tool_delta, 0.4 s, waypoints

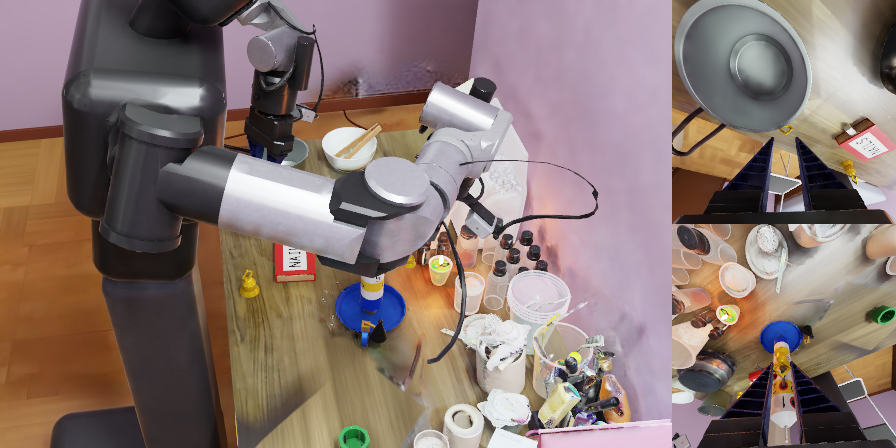R 122 938 962, -16 99 4, -35 -2 -94, 25. L -149 1042 1299, -13 99 -11, 68 1 -73, 33. Camera 1110, 0 67 74, 100 0 0

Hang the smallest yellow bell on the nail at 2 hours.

R491501502500500500475 L500500500500500500501
